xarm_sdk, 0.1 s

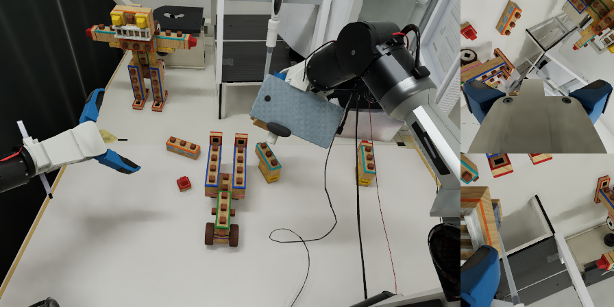R 395 -145 280, 55 23 -80, 16 91 37, 29. L 354 173 221, 72 -62 -31, 63 41 66, 90. Camera -136 -16 705, 66 -5 -75, -3 -100 5
right.set_servo_cartesian([395.0, -145.4, 280.1, 155.1, 27.8, 157.9])
right.set_gripper_position(169)
left.set_servo_cartesian([354.4, 173.1, 221.2, 115.2, 43.4, 67.2])
left.set_gripper_position(535)

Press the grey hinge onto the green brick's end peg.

right.set_servo_cartesian([415.3, -116.7, 298.8, 147.3, 25.7, 148.8])
right.set_gripper_position(0)
left.set_gripper_position(539)
